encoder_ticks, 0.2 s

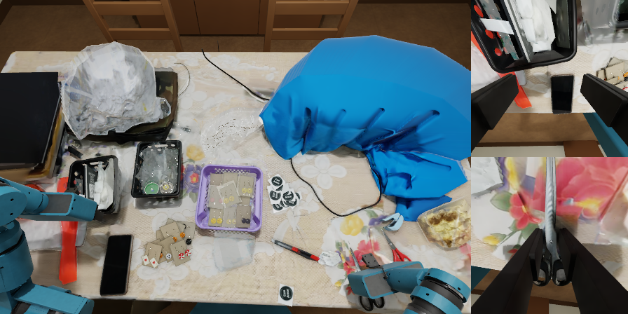R joints 120 -82 53 108 29 -125 -147, 344 -339 14, -1 0 -100, 26 -97 0, 18. L joints -123 -89 106 -110 -14 141 -25, 467 414 141, 1 0 -100, 1 -100 0, 72. Camera 369 -3 766, 40 4 -92, 3 -100 -3
3411,1113,2652,3276,2376,621,376,18,647,1032,3252,797,1886,3647,1766,72

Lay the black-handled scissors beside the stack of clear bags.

3439,1092,2660,3292,2391,571,397,0,647,1032,3252,797,1886,3647,1766,72
